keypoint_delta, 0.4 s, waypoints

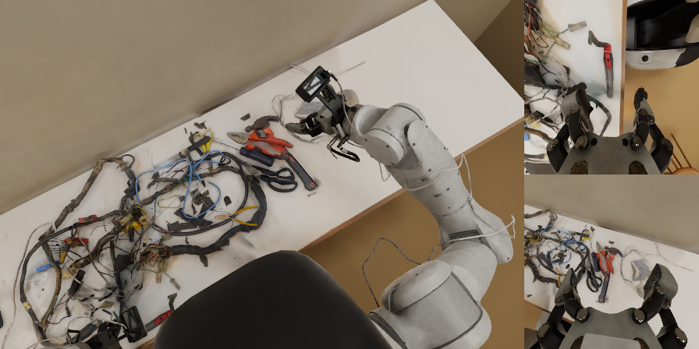R 96 740 398, -62 57 53, 66 1 75, 120. L -311 935 -119, 37 91 20, 50 -2 -87, 78. Camera 1006, 0 95 30, 100 0 0

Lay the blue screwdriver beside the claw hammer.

L500467502508502483488499520
